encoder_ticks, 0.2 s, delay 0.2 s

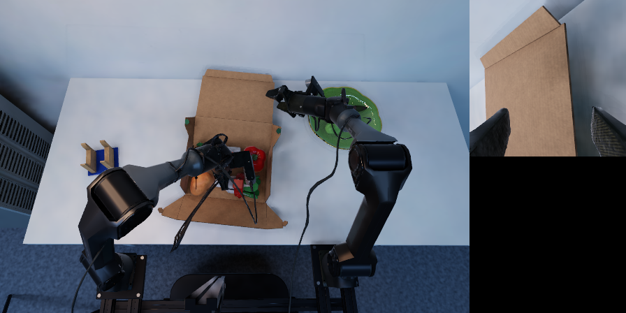R joints -1 122 -77 83 38 -43, 505 -158 77, 51 63 -58, -13 -61 -78, 64. L joints -47 115 -72 7 43 29, 279 18 23, 14 -2 -99, 98 16 13, 0. Camera -2 -2 863, 36 -2 -93, -1 -100 2
2037,3432,1175,2991,2486,1564,64,1515,3351,1230,2123,2540,2380,0

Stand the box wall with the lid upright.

2042,3439,1170,2999,2486,1560,64,1514,3357,1238,2125,2534,2381,0
